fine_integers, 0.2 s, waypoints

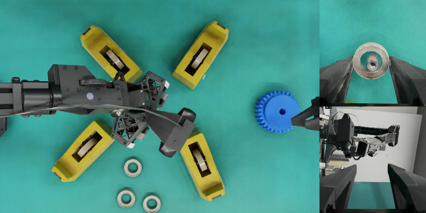R -14 -226 234, -25 96 12, -7 -14 99, 37. L -3 37 45, -13 -21 -97, -87 50 1, 39. Camera -1 13 722, 2 0 -100, 1 -100 0
-1393,-22601,23378,3608,-19815,-22630,3652,-286,3742,4460,14606,-25217,1729,3891

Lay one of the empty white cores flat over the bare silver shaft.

-1046,-22407,22938,3321,-19974,-22427,3700,-461,4010,2775,14648,-25308,1416,3201
